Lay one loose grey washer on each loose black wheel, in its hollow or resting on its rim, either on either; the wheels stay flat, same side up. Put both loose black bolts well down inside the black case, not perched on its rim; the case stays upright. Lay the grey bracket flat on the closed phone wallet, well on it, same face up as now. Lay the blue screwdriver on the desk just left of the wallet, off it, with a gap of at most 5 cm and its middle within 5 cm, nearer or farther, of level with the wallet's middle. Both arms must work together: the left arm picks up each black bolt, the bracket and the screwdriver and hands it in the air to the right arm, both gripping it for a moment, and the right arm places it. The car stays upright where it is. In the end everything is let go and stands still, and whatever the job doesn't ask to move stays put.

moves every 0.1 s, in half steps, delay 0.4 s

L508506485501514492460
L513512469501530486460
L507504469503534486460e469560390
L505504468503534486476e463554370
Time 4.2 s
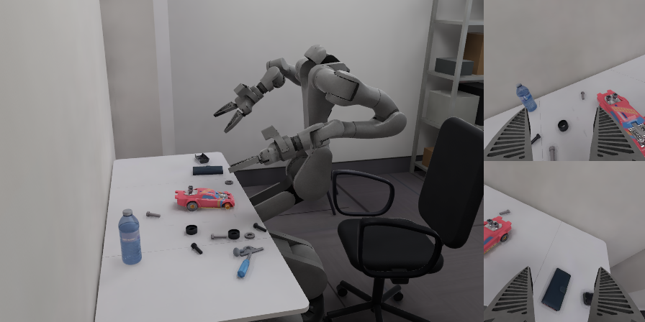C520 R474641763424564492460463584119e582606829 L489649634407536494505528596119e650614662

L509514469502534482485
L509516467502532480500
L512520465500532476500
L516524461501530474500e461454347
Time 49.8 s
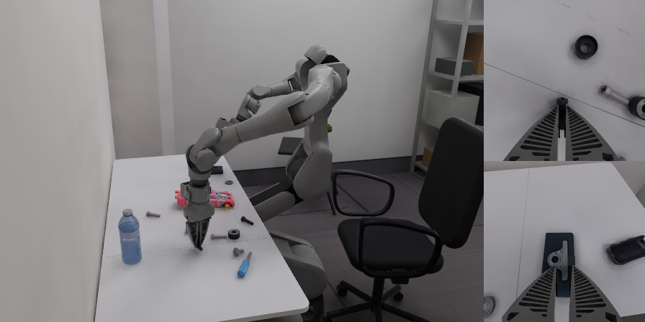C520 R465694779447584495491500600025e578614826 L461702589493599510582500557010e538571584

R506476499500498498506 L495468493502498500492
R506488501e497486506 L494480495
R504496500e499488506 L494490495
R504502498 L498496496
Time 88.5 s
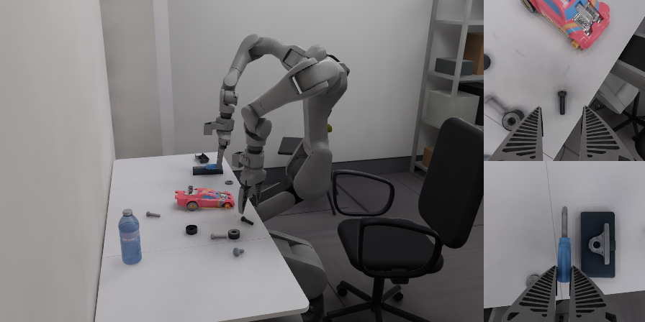C520 R473693757486599498491500600024e521565820 L506692638491599508569500573064e545547585

R496510498 L496516500
R496510498 L496516500e492516499
R500512498 L496516500e494518497
R500510498 L502518498
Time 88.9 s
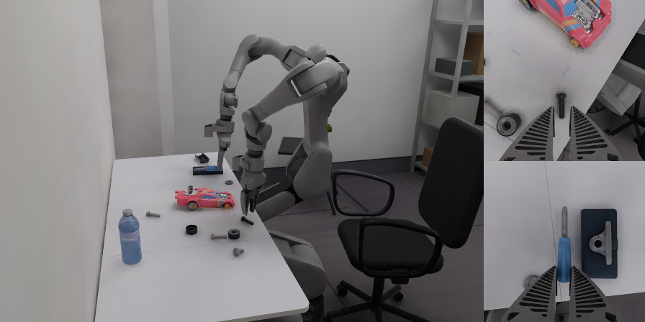C520 R473696757486599498491500600024e520565820 L506696639491599509569500572029e543549585

R498512498 L502516498
R498512498 L496512500
R498510498 L496510500
R496508496 L496510500
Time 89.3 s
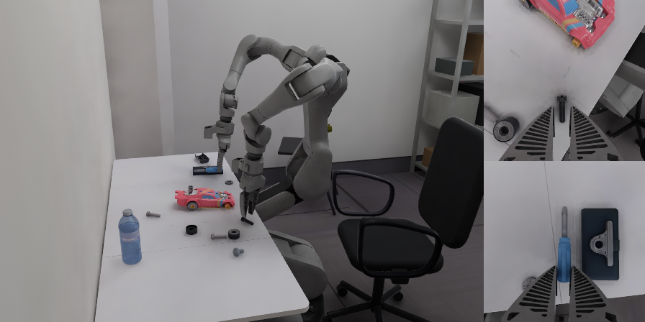C520 R473698757486599499491500600024e518565819 L505698640490599509569500572029e542551585

R496508496 L496510500
R496508496 L496508498
R496508496 L496508498
R496506496 L496506500
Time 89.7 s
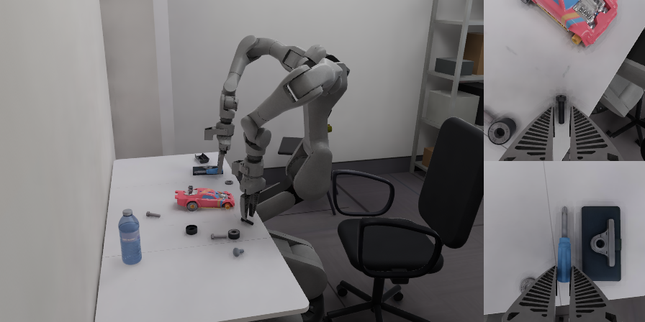C520 R473700757486599499491500600024e518566818 L506701640491599509569500572029e540552586

R496506496 L496506500
R496504496 L496506500
R496504496 L496506500
R496504496 L496506500
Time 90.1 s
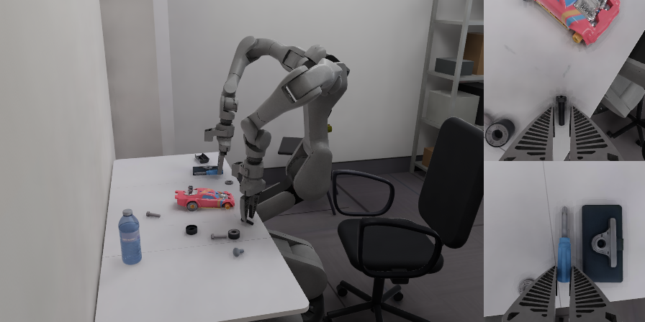C520 R473701757486599499491500600024e517566818 L506703640491599509569500572029e539553586

R496506496 L496506498
R496506496 L496506498
R496506496 L496506500
R496506496 L496506500
